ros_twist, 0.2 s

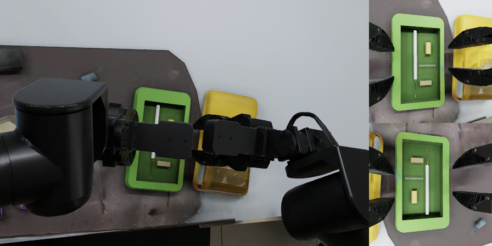R 284 -63 42, 4 36 -93, 99 -10 0, 37. L 287 70 55, -4 -36 -93, -99 10 0, 40. Camera 284 191 858, 4 -27 -96, 0 -96 27

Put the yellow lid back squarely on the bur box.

right_twist: {linear: {x: -0.007, y: -0.065, z: -0.001}, angular: {x: 0.00, y: 0.00, z: 0.00}}
right_gripper: {position: 0.037}
left_twist: {linear: {x: 0.000, y: 0.000, z: 0.000}, angular: {x: 0.00, y: 0.00, z: 0.00}}
left_gripper: {position: 0.040}
